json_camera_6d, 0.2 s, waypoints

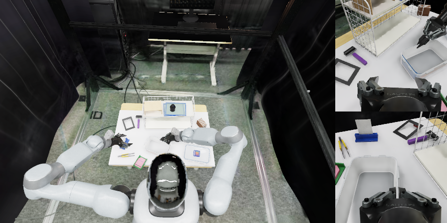R -55 221 1489, -67 20 72, 35 -77 54, 6. L -278 205 1365, 52 5 85, 63 64 -43, 82. Camera 1406, 1 -57 -82
{"right": {"position": [-0.055, 0.221, 1.489], "rotation": [-0.656, -0.611, -0.443, 0.353, -0.767, 0.537], "gripper": 0.006}, "left": {"position": [-0.278, 0.205, 1.365], "rotation": [0.569, -0.765, -0.302, 0.634, 0.642, -0.431], "gripper": 0.082}}

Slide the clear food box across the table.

{"right": {"position": [-0.049, 0.221, 1.488], "rotation": [-0.638, -0.645, -0.420, 0.412, -0.747, 0.521], "gripper": 0.000}, "left": {"position": [-0.278, 0.205, 1.365], "rotation": [0.570, -0.765, -0.302, 0.634, 0.642, -0.431], "gripper": 0.083}}
